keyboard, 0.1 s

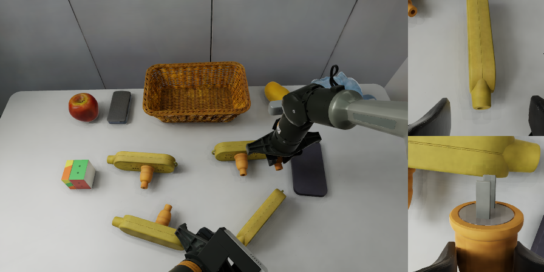R 173 602 341, -1 100 10, 98 -1 18, 30. L 54 576 126, 53 68 51, 71 -3 -70, 55. Camera 687, 0 83 55, 100 0 0

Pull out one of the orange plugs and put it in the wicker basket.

R> a5 r8 w11 i2 j1 x30
